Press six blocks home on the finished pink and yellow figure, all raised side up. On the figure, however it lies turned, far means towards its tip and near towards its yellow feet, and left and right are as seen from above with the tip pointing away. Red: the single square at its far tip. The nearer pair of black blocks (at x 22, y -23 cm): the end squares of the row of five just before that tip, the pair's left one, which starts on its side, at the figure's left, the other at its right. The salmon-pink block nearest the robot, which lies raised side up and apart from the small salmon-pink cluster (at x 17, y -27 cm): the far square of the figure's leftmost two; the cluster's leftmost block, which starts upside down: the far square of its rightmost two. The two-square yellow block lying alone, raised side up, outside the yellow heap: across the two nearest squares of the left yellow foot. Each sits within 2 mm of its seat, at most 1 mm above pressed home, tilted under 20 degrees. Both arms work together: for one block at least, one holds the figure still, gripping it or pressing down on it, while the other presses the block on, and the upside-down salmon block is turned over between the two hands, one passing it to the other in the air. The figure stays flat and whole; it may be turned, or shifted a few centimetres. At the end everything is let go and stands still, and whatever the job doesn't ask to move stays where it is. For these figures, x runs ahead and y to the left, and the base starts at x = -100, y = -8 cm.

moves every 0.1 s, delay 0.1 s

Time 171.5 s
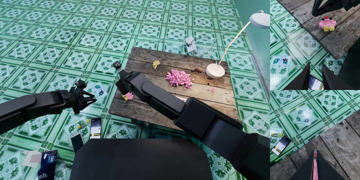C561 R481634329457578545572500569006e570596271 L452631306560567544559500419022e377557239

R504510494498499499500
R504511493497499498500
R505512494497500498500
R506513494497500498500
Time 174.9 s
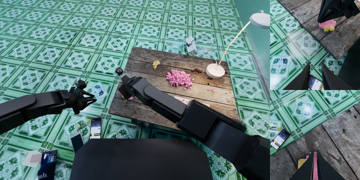C561 R484641326459582540571500571006e572597270 L452631306560567544559500419022e377557239

R502504497
R501504498
R501504498
R501504498
R501504498
R501504498
R501504498
R501504498
R501504498
R501503498
R501503498
R501503498
R501503498
R502503498
R502503498
R503503497
R504503497
R504504497
R505505496
R506507496
R506508495498500499500
R506507495
R505506497
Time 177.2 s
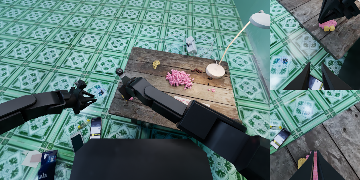C561 R484641325459582540571500571006e572597269 L452631306560567544559500419022e377557239

R505506497
R505506497
R505506497
R505506497
R505506497
R505506497
R505506497
R505506497
R505506497
R505506497
R505506497
R499496501501500501500
R493487506502500502500
R493487506502500502510
R493487506502500502510
R494488507503500502507
R494487507503499503500
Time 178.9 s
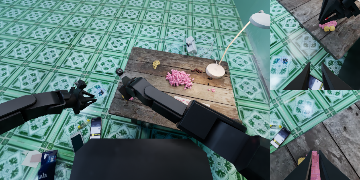C561 R484641325460583539571501571013e572597269 L452631306560567544559500419022e377557239

R494487507503499503500
R493487507503500503500
R495485507503500502500
R498486505
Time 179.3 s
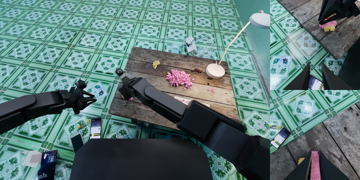C561 R484641325460583539570501571014e572597269 L452631306560567544559500419022e377557239

R498484504
R498483504
R498486505
R498488505
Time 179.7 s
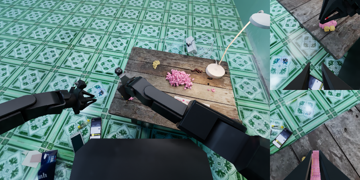C561 R483639324459582539570501571014e572597270 L452631306560567544559500419022e377557239

R499490506
R499491506
R499491506
R499491506
R500492506
R500495504
